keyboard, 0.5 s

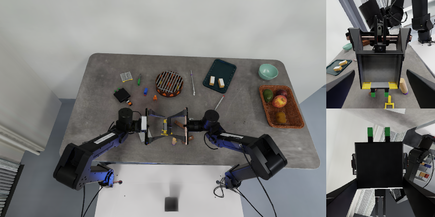R 47 783 346, -100 7 2, 0 36 -93, 76. L 12 804 352, 98 19 8, 0 36 -93, 88. Camera 979, 2 87 49, 100 -2 0

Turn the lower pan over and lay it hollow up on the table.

R> x41 L> d11 f3 i1
